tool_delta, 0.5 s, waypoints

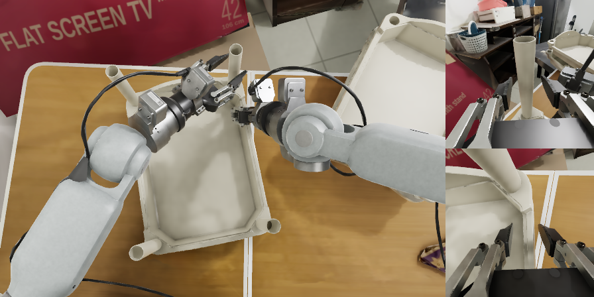R 48 782 248, -31 88 37, 95 26 17, 44. L 28 648 301, 66 34 67, 71 1 -70, 46. Camera 841, 0 98 20, 100 0 0

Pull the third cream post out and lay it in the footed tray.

R498501501500500499456 L501499501500500500454
